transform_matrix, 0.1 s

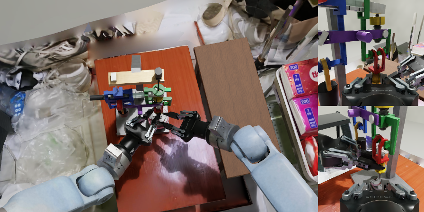R 453 -50 104, 48 72 -50, 83 -55 -1, 26. L 472 -40 138, 70 -66 -26, -68 -73 0, 18. Camera 108 6 1352, 30 -4 -95, -13 -99 0
right matrix: 0.282 0.833 0.476 0.453 0.417 -0.553 0.721 -0.050 0.864 -0.005 -0.503 0.104; gripper: 0.026
left matrix: 0.195 -0.683 0.704 0.472 -0.176 -0.730 -0.660 -0.040 0.965 0.005 -0.262 0.138; gripper: 0.018

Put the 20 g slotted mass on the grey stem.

right matrix: 0.281 0.837 0.469 0.456 0.424 -0.546 0.722 -0.050 0.861 -0.004 -0.509 0.104; gripper: 0.000
left matrix: 0.195 -0.682 0.705 0.473 -0.175 -0.731 -0.659 -0.040 0.965 0.005 -0.262 0.138; gripper: 0.000
